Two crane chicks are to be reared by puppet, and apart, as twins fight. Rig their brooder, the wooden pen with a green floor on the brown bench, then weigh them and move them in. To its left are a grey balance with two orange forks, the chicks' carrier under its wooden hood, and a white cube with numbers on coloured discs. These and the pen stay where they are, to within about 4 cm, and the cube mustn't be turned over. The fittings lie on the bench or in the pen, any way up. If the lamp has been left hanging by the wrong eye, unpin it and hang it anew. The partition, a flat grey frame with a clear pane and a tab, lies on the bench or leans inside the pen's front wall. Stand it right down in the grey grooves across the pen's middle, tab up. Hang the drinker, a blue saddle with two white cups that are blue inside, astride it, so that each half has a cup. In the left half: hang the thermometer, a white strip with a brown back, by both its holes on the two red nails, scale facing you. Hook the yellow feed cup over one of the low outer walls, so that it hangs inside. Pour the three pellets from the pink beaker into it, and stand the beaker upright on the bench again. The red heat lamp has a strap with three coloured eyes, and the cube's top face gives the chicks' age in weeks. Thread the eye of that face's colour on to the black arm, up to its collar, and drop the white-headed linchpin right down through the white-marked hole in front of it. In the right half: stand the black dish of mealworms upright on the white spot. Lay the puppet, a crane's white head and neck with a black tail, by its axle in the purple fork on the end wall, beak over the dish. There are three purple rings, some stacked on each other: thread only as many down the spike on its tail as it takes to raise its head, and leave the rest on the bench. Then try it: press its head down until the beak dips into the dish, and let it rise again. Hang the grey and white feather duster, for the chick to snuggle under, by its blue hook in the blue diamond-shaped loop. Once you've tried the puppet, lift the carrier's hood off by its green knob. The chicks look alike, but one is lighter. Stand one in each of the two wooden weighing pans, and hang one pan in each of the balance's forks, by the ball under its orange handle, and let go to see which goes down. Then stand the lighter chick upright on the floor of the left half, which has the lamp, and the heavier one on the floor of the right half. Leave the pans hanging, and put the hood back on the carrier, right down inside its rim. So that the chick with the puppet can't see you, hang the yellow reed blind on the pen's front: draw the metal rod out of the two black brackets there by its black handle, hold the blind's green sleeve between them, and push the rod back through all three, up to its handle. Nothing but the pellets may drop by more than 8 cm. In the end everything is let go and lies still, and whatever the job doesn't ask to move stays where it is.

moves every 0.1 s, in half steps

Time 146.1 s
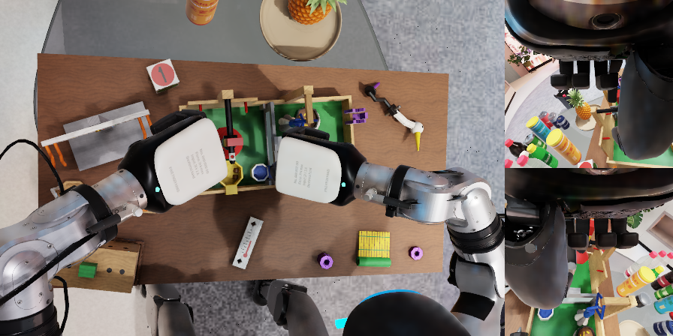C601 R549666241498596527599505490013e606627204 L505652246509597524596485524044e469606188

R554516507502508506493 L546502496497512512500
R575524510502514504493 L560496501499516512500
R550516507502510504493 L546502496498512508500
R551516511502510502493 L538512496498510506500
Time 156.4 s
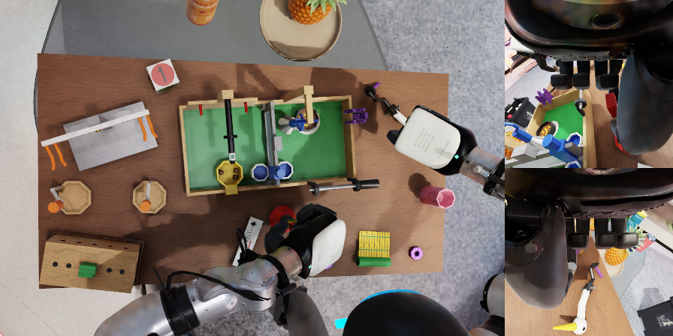C601 R610690251514595529590500456013e616623195 L556693211504597524600496499023e484642184

L512510493
L512506493
L510504492
L505502490
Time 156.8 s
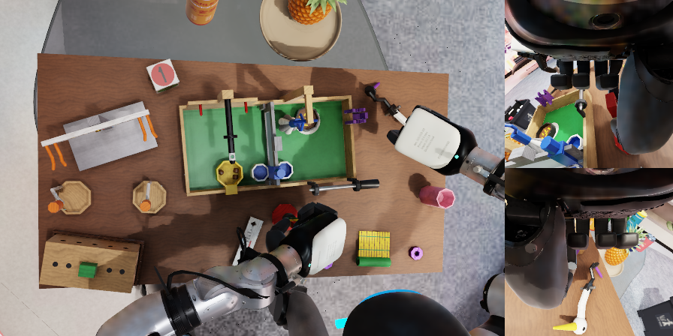C601 R610690251514595529590500456013e616623195 L558694211506597525600494499023e484642184

L503502490
L503502490
L503502490
L503502490
L503502490
L501502490
L501502490
L503502490
L503502490
L501502490
L501502490
L502502494500502500532
L502500498500500500532
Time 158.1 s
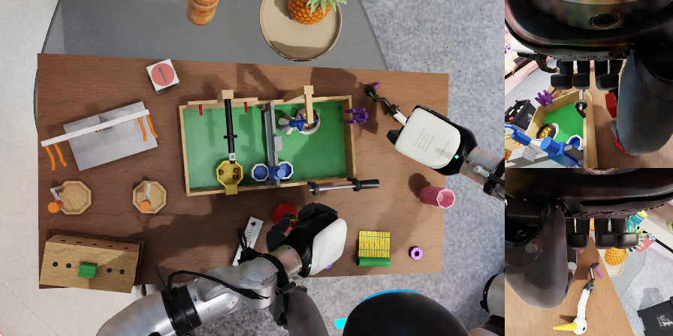C601 R610690251514595529590500456013e616623195 L557695211506597525600494499032e485642184

L500500498500500500518
L506494502502500498506
L505484482
L502478464
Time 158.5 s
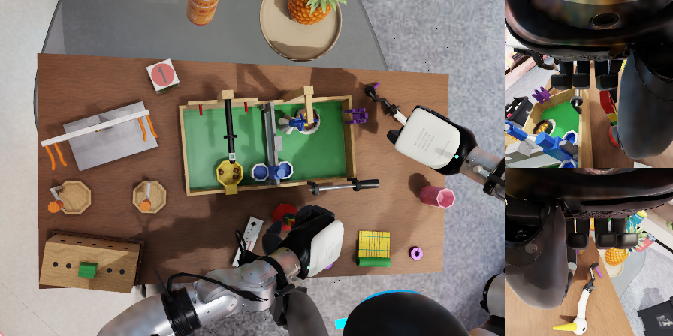C601 R610690251514595529590500456013e616623195 L557695209504597524600496500042e484642182

L504470452
L504468454504502496500
L480474457496514500500
L458480458488528503500
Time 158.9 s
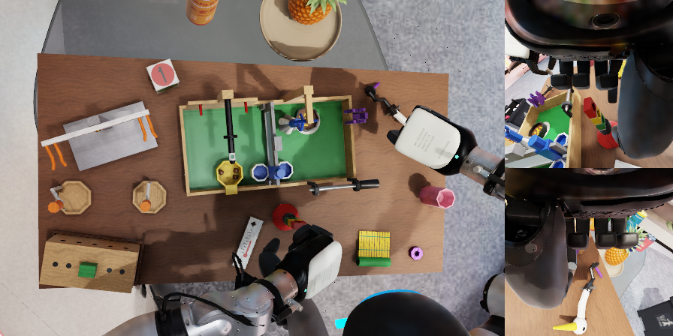C601 R610690251514595529590500456013e616623195 L552692201503597523600498496042e480640179

L464486464486526503500
L468492464482526499507
L458500464478530499507
L461502472482524501505
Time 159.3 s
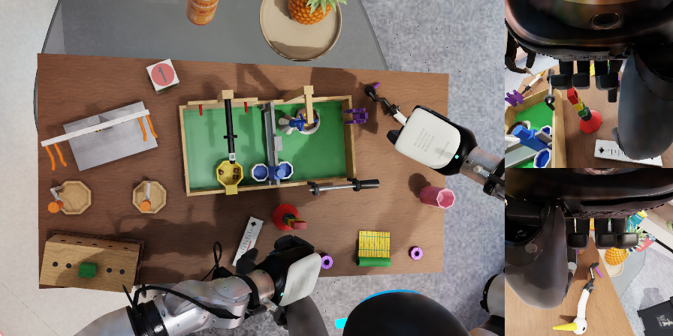C601 R610690251514595529590500456013e616623195 L543693196502599513598501480045e474632183

L471516473484520501505
L475528477484518501505
L467536482486520505500
L469532484488516505500
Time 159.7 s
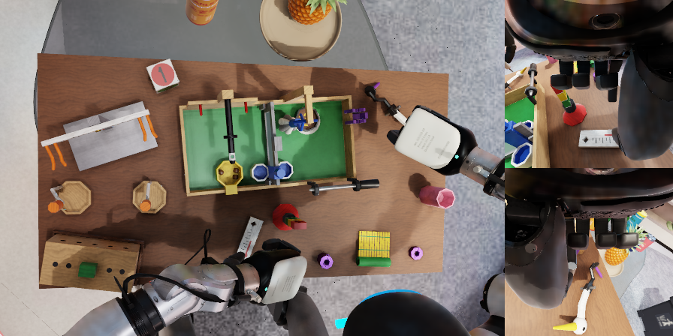C601 R610690251514595529590500456013e616623195 L538698193501600504595500469046e474630185

L481528487492510502500
L490526491496506502500
L496522494
L498516496498504500500
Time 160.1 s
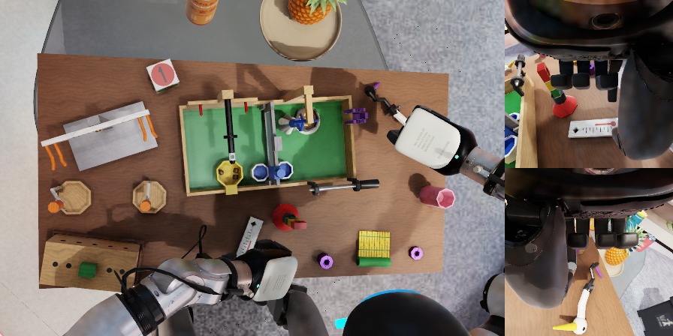C601 R610690251514595529590500456013e616623195 L535703192499600501594502466046e474631185

L500514496
L500514496
L502514496498504498500
L502512496
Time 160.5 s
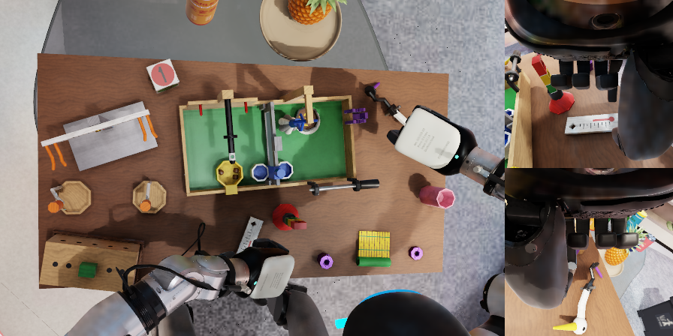C601 R610690251514595529590500456013e616623195 L535706191498600501594502465046e475632185

L502506496
L504500498
L506498498
L506498498
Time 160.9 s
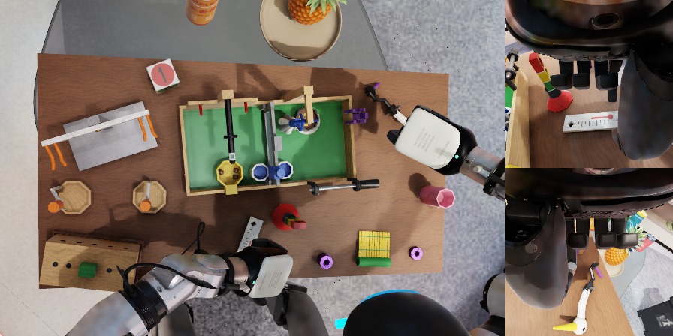C601 R610690251514595529590500456013e616623195 L534707191498600500594502465046e476632185

L506496498
L506496498
L506496498
L504496498
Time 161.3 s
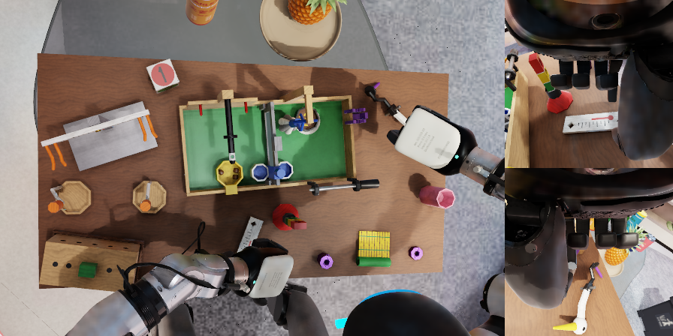C601 R610690251514595529590500456013e616623195 L535707191499600500593501464046e476632185

L502498498
hold
hold
hold
L500510500
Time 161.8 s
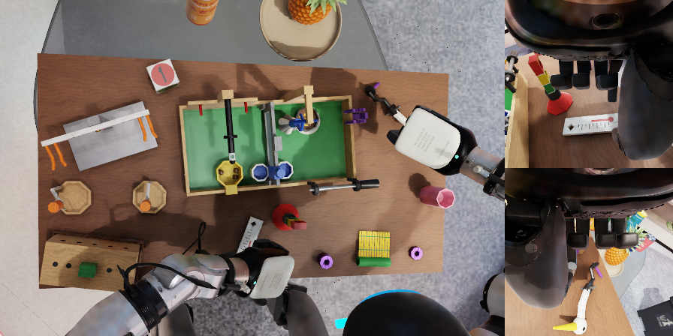C601 R610690251514595529590500456013e616623195 L535706191500600500593500464046e476633185

L502518502
L498520504
L498520504
L500518504
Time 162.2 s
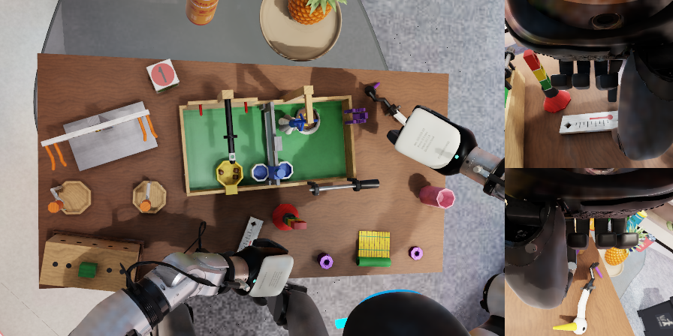C601 R610690251514595529590500456013e616623195 L535709191500600499593500464046e477634185

L500520504
L498518504
L498512504
L500506504
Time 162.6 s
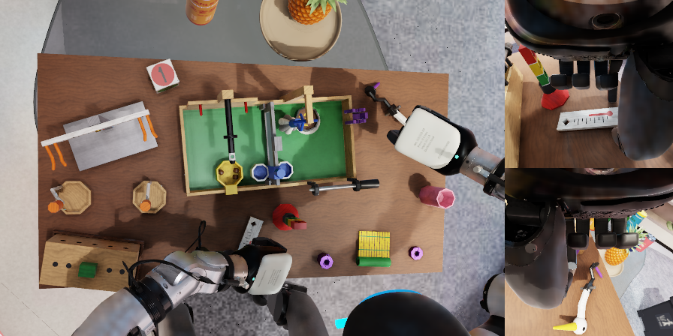C601 R610690251514595529590500456013e616623195 L535711191499600499593500464046e478635185

L500504504502500500480
L500506502502500500480
L500508502502500500480
L500508502500500502489
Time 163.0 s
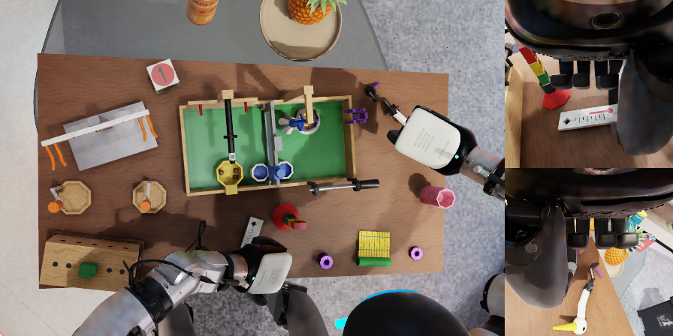C601 R610690251514595529590500456013e616623195 L536712191500600500593500464027e478635185

L498506500500500502479
L498506500500500502479
L498506500500498502479
L496506500
L496506500
L496506500
L496506500
L496506500
L496506500
L496506500
L496506500
L496506500
L496506500
L496506500
L496506500
L496506500
L496506500
L496506500
L496484500
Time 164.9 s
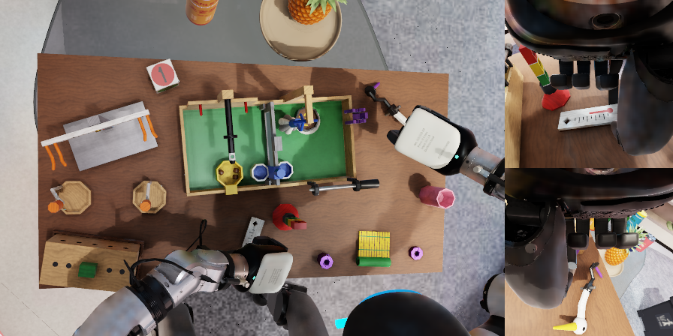C601 R610690251514595529590500456013e616623195 L536712191500600500593500464027e478635186

L496460500
L487442511508506502490
L481436525518514499490
L468442536524522505490
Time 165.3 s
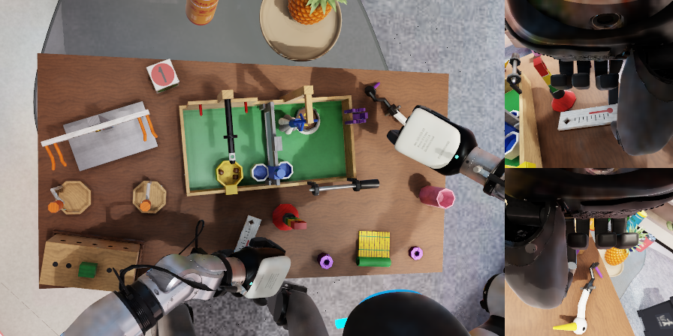C601 R610690251514595529590500456013e616623195 L531703194497600507591506459027e474629186

L464448540528526507490
L460454542529530513490
L458460546529530517490
L460464544527530521490
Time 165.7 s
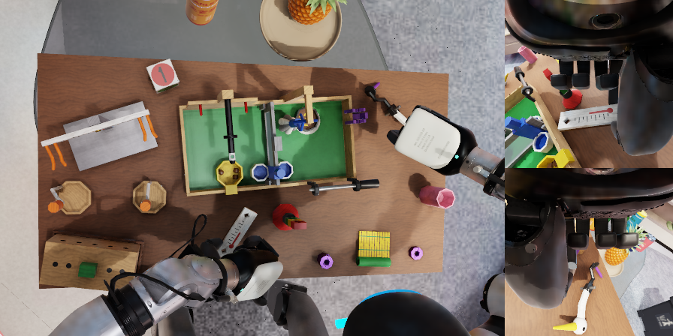C601 R610690251514595529590500456013e616623195 L524696201492597524582520446027e471621188

L456468542527528525490
L458472544525528527490
L458476546525528527490
L460480546523528529490
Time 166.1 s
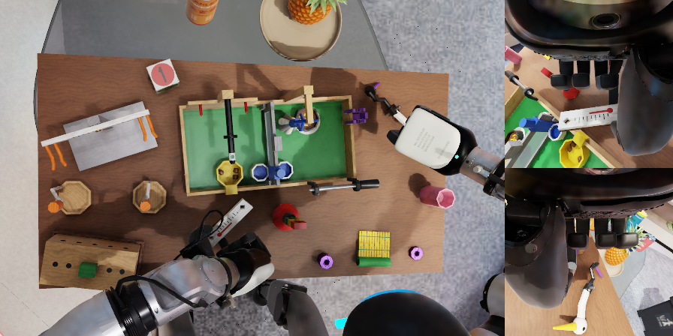C601 R610690251514595529590500456013e616623195 L518691208484590540567540437027e472617192

L460482542524528531490
L460486544524528531490
L464488544521528529490
L468488550523526529490
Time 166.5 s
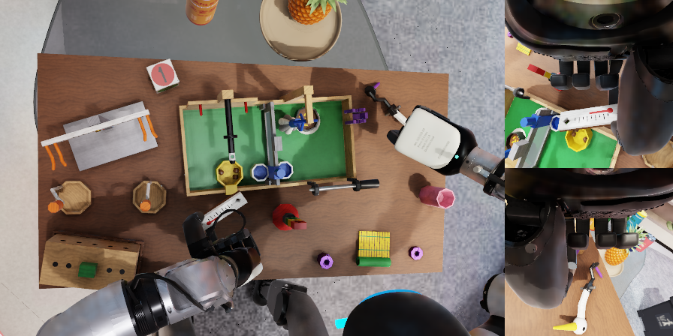C601 R610690251514595529590500456013e616623195 L513688215479581554547557433027e474617196

L471488556525526529490
L475492559527526529490
L477492563529526527490
L484494571533526524490e519492525
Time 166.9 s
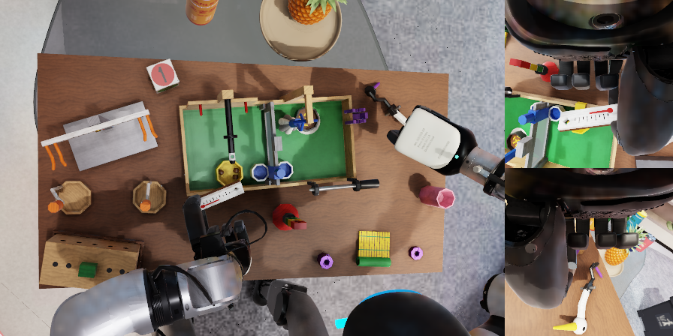C601 R610690251514595529590500456013e616623195 L510687223479569569525572435027e478619201

L486494575535526522490e519488525
L494498570533522518490
L495500568533518516490
L501498564531514510490
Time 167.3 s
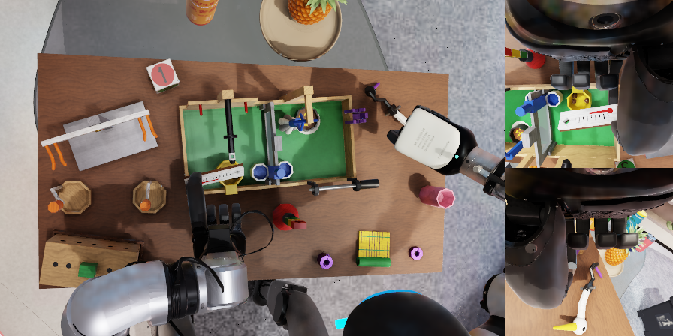C601 R610690251514595529590500456013e616623195 L510687234484554583509584447027e482616205

L501500556526512509490e528466531
L500506548524510507490
L503506550524508505490
L505506560530508504490
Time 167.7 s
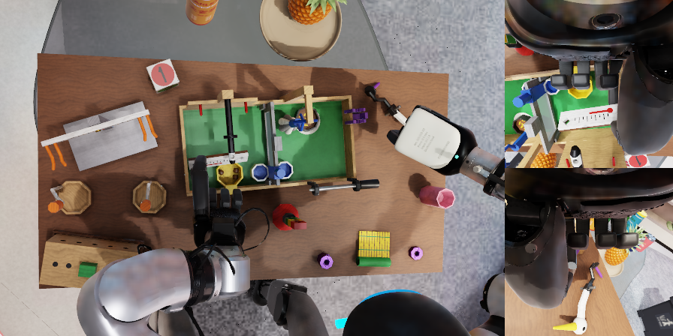C601 R610690251514595529590500456013e616623195 L512688241489542590503591458027e487612210

L509502566534508502490
L505498554526504503490
L503494550524502501490
L507492550524504499490
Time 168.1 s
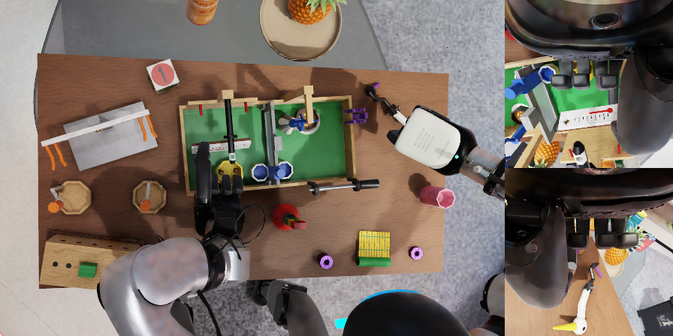C601 R610690251514595529590500456013e616623195 L513690247491531595501595469027e493613213

L510490550524504499490
L508488544520504499490
L506486540518502501490
L506486538514502501490
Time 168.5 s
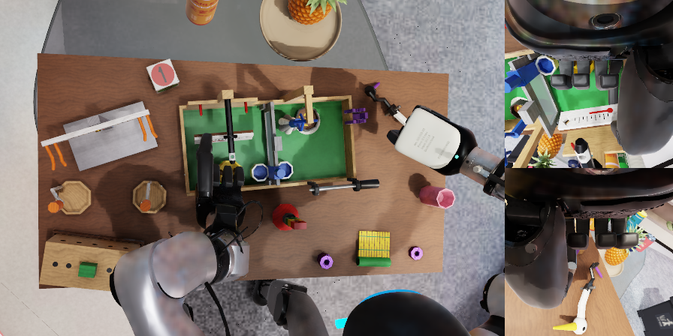C601 R610690251514595529590500456013e616623195 L514691251492525596500597475027e496614214

L506484538514502499490e522490509
L504486538514502499490e525488511
L502490534512500499490
L498492530510500499490
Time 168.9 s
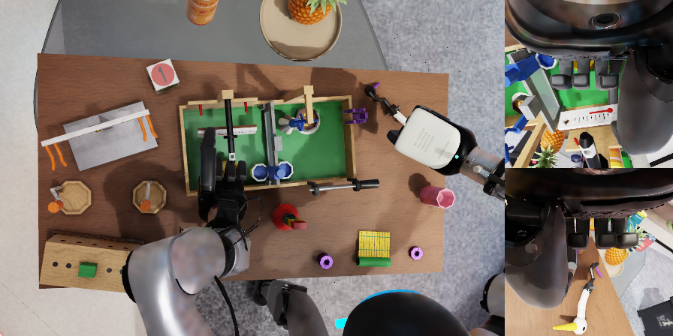C601 R610690251514595529590500456013e616623195 L516691254494522597501598478027e500613215

L499486528510500499490
L501486522508502500490e512492505
L501486520508502502490e512492503
L501488518508500502490
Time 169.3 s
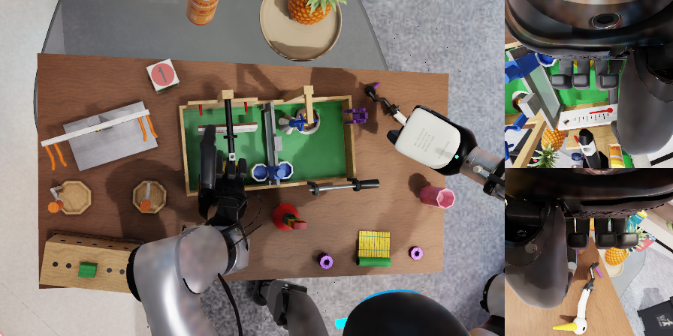C601 R610690251514595529590500456013e616623195 L516691254494521597501598479027e501612216

L499486518508500502490
L501486520508500502490
L501488516
L501492512
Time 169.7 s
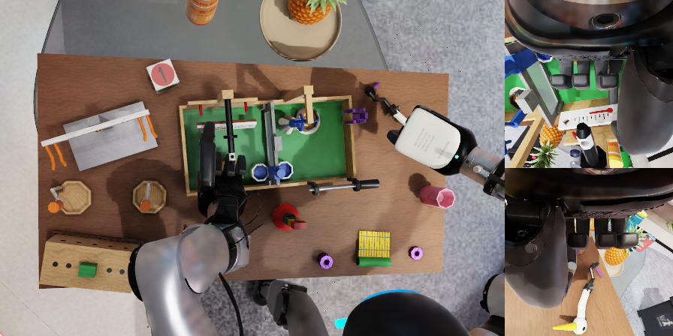C601 R610690251514595529590500456013e616623195 L515690256493519598501598481027e501612216

L502494506
L502496504
hold
hold
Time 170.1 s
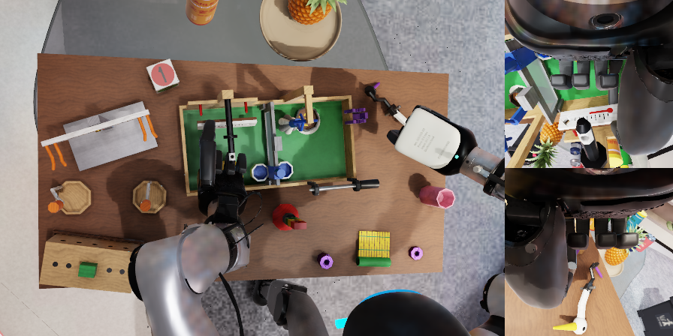C601 R610690251514595529590500456013e616623195 L515690257493518598501598482027e501612216

hold
L498498504
L496494508498500502490
L495494510
L490494508496500504490
L488498505e510486503
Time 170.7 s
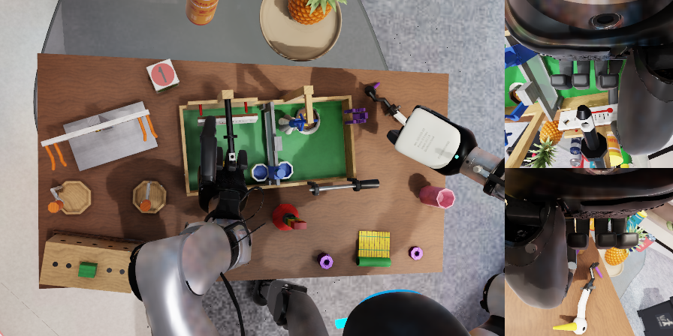C601 R610690251514595529590500456013e616623195 L516688259494519598499598481027e502611216

L490500502e512490503
L490504497
L490504497
L496502498
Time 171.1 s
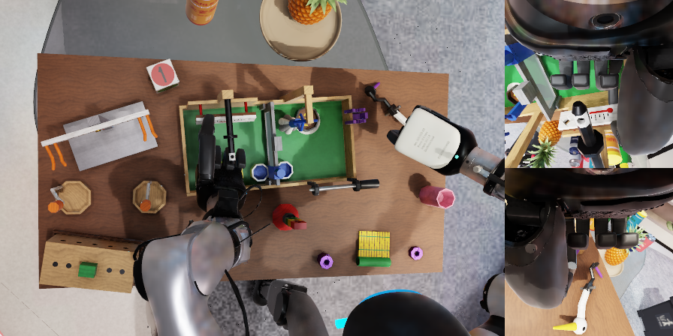C601 R610690251514595529590500456013e616623195 L515688259494519598498598481027e503609217

L496502498
hold
hold
hold
